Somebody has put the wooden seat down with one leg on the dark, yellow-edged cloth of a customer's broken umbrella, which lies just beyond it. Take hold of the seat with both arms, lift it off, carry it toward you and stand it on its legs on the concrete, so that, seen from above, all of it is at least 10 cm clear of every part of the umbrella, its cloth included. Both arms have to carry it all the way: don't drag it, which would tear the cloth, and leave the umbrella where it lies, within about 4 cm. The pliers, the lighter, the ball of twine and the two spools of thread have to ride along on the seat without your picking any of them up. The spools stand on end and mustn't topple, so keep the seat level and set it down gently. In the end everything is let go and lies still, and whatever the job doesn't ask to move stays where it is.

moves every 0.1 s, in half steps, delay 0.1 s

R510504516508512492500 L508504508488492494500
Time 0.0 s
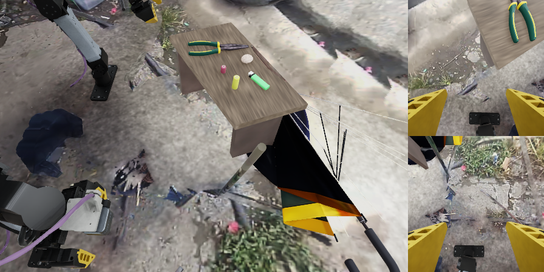C558 R442637281544590497495499400093 L456636458546589498493501400093

R519508532516522482500 L514506514474482485500
R533510555524526476500 L524510520464476479500
R545498565529526469500 L532502517459476473500
R543486551525524470500 L532486505467484471500
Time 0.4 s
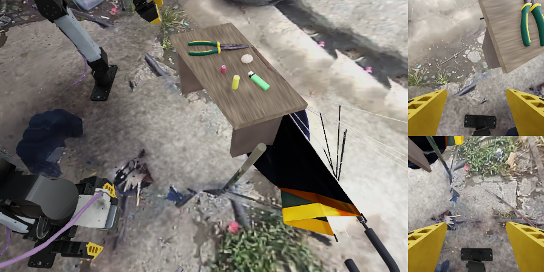C558 R445643289547588502489508401093 L458641463548587494505490401093

R547488553529522473500 L536484501467486469500
R551490561531520473500 L538484499465488469500
R549492565533516475500 L536488503465486471500
R553490571535514475500 L540486503465488471500
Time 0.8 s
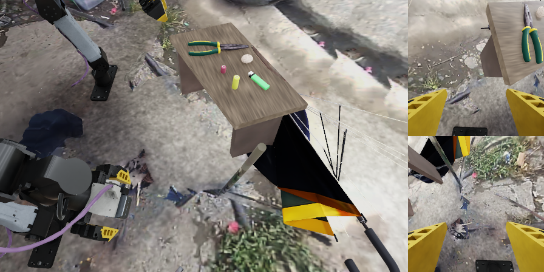C558 R451646298554584508482521404093 L462644466557581487514475404093

R557486571537516473500 L542484499465490469500
R557488575539514475500 L542484499465490469500
R556488577541514475500 L544486499463490471500
R560486577540514477500 L546482497463492469500
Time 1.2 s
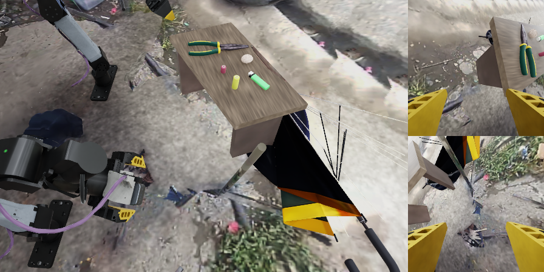C558 R458649309560578517479537409093 L467646468564574480519460410093

R562488579542512477500 L546482497463492469500
R566490581542512479500 L548486497461494471500
R568496581544512481500 L548486497461494473500
R568496583544512483500 L550486499461496473500
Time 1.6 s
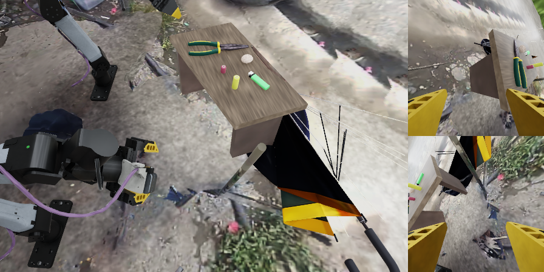C558 R464650320565571526478551417093 L472647468572565474520446418093

R568492583544512481500 L552490497458496475500
R568488583544512481500 L552492497456498475500
R568486579544512481500 L550490497458498477500
R568486577546512481500 L550488495458500477500
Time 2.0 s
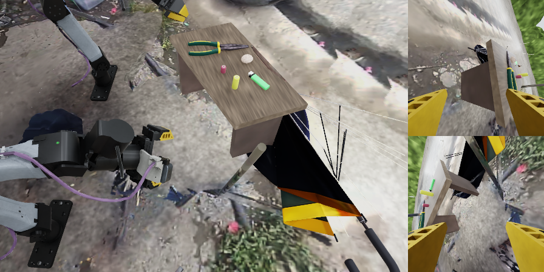C558 R472654332569563535476566429093 L479650469578554468519431430093

R570486577546514479500 L550486495456500477500
R565486573544512481500 L546486493458502479500
R567482575546512479500 L546486491456504479500
R569480573548514477500 L548484489454504481500
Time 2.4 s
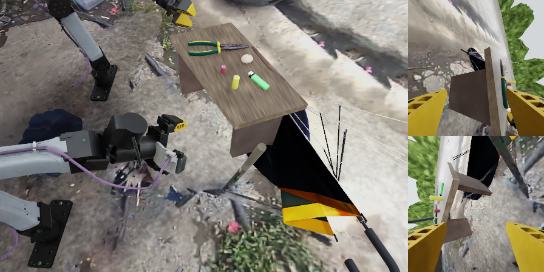C558 R480658344573553543476579443093 L486652469582542461517418446093

R561476561542514479500 L542484489460506481500
R563478561546514477500 L544484483458508483500
R565472555547516475500 L542482481458510483500
R557472545542514477500 L536480479464510485500
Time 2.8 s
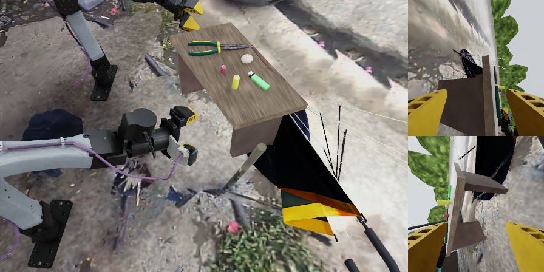C558 R490660356578538549478590463093 L493653469585529456514407466093

R551474541540514479500 L533482473466512487500
R545466533538514477500 L529478471470514487500
R543466531536514479500 L527482471472514487500
R538468525532512481500 L521486472476514490500
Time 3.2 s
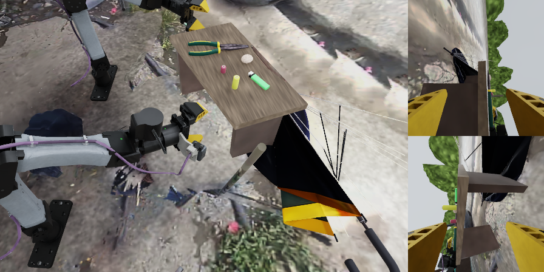C558 R496662362582527550482596479093 L498653468585519451511402481093

R534464519530510481500 L517488472480514492500
R532460515530510481500 L515486472484514492500
R530458515528510481500 L513488474486514492500
R528460515526508481500 L513492474486512494500
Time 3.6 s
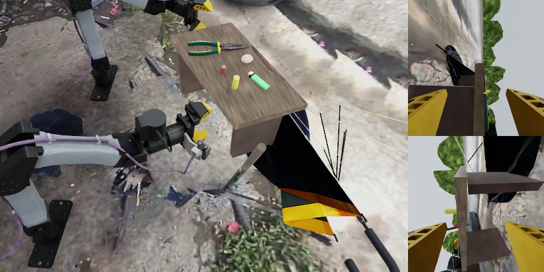C558 R499662364584520550484598489093 L501653467585513449509401489093

R526460517526508481500 L511492474486512494500
R528458515526508481500 L511494474486512494500
R524456512520508482500 L506494476490512494500
R518454508516506484500 L502496480494512496500
